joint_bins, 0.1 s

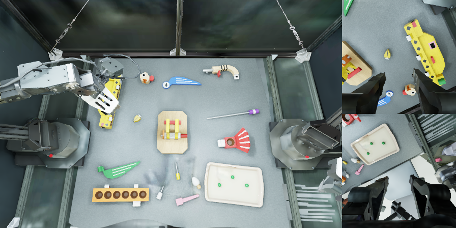R joints 55 -38 18 0 92 -1, -170 -352 315, -23 17 -96, -54 -84 -2, 36. L joints 18 -25 27 5 82 -37, 86 246 217, 9 -6 -99, 59 81 1, 39. Camera -146 29 828, 32 1 -95, 1 -100 0

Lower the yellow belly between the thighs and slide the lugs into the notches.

128 128 128 128 128 128 153 133 132 134 129 122 118 167
